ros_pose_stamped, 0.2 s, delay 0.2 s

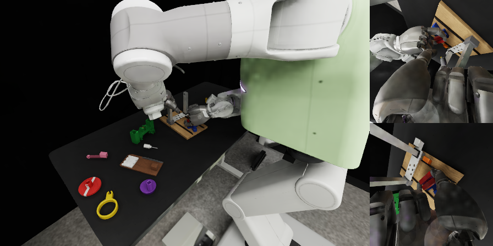R 401 2 55, 76 -42 -50, -48 -88 1, 45, tips -50 -70 199, -49 -127 200, -24 -79 96, -4 -83 91, 16 -88 80. L 422 93 142, -23 -48 -85, 90 -45 1, 21, tips -42 79 195, -42 107 195, -25 76 99, -5 79 94, 14 82 85. Camera -67 610 564, 53 -62 -57, -76 -65 0
right_pose: {position: {x: 0.4013, y: 0.0025, z: 0.0545}, orientation: {x: 0.840, y: -0.211, z: 0.483, w: 0.128}}
right_gripper: {position: 0.0451}
right_thumb: {thumb_x: -0.0499, thumb_y: -0.0700, thumb_z: 0.1990}
right_index: {index_x: -0.0488, index_y: -0.1271, index_z: 0.2004}
right_middle: {middle_x: -0.0239, middle_y: -0.0786, middle_z: 0.0961}
right_ring: {ring_x: -0.0043, ring_y: -0.0827, ring_z: 0.0908}
right_little: {little_x: 0.0163, little_y: -0.0883, little_z: 0.0796}
left_pose: {position: {x: 0.4220, y: 0.0932, z: 0.1423}, orientation: {x: 0.818, y: 0.505, z: -0.233, w: 0.148}}
left_gripper: {position: 0.0206}
left_thumb: {thumb_x: -0.0424, thumb_y: 0.0792, thumb_z: 0.1951}
left_index: {index_x: -0.0420, index_y: 0.1071, index_z: 0.1947}
left_middle: {middle_x: -0.0248, middle_y: 0.0763, middle_z: 0.0994}
left_ring: {ring_x: -0.0047, ring_y: 0.0787, ring_z: 0.0942}
left_little: {little_x: 0.0141, little_y: 0.0822, little_z: 0.0845}

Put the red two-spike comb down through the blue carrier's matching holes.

right_pose: {position: {x: 0.4010, y: 0.0015, z: 0.0566}, orientation: {x: 0.840, y: -0.211, z: 0.483, w: 0.128}}
right_gripper: {position: 0.0578}
right_thumb: {thumb_x: -0.0526, thumb_y: -0.0650, thumb_z: 0.1998}
right_index: {index_x: -0.0503, index_y: -0.1308, index_z: 0.2007}
left_pose: {position: {x: 0.4221, y: 0.0933, z: 0.1423}, orientation: {x: 0.818, y: 0.505, z: -0.233, w: 0.148}}
left_gripper: {position: 0.0230}
left_thumb: {thumb_x: -0.0423, thumb_y: 0.0794, thumb_z: 0.1951}
left_index: {index_x: -0.0418, index_y: 0.1066, index_z: 0.1945}
left_ring: {ring_x: -0.0048, ring_y: 0.0788, ring_z: 0.0941}
